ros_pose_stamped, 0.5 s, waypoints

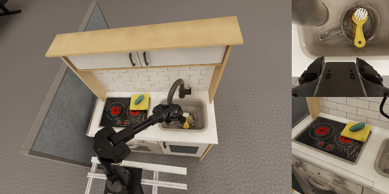R 267 -213 67, 4 -1 -100, 4 -100 2, 55. Camera 10 -251 764, 47 24 -85, 15 -97 -19
pose: {position: {x: 0.2666, y: -0.2132, z: 0.0665}, orientation: {x: 1.000, y: 0.018, z: 0.017, w: 0.008}}
gripper: {position: 0.0549}

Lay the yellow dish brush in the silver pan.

pose: {position: {x: 0.2597, y: -0.1963, z: 0.0737}, orientation: {x: 1.000, y: 0.023, z: 0.011, w: 0.006}}
gripper: {position: 0.0560}
